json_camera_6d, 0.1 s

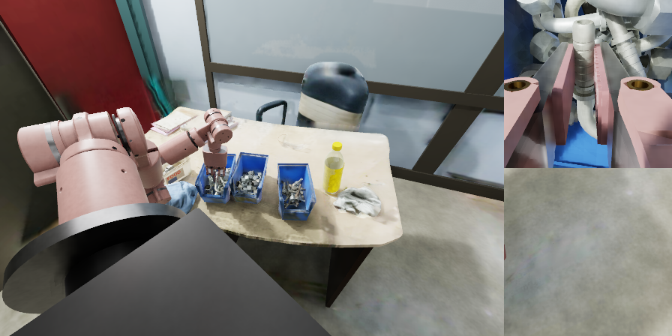R 737 503 501, 53 14 84, 72 44 -53, 81. L -150 47 925, -10 62 78, 99 9 5, 10. Base. Head 44 42. Camera 724, -1 -74 -67
{"right": {"position": [0.737, 0.503, 0.501], "rotation": [0.444, -0.886, -0.135, 0.724, 0.443, -0.528], "gripper": 0.081}, "left": {"position": [-0.150, 0.047, 0.925], "rotation": [0.038, -0.782, 0.622, 0.995, 0.090, 0.053], "gripper": 0.010}, "base": [0.000, 0.000, 0.000], "head": [0.775, 0.731]}

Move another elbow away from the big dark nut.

{"right": {"position": [0.737, 0.503, 0.501], "rotation": [0.444, -0.886, -0.136, 0.724, 0.444, -0.528], "gripper": 0.081}, "left": {"position": [-0.150, 0.047, 0.925], "rotation": [0.038, -0.782, 0.622, 0.995, 0.089, 0.051], "gripper": 0.000}, "base": [0.000, 0.000, 0.000], "head": [0.772, 0.732]}
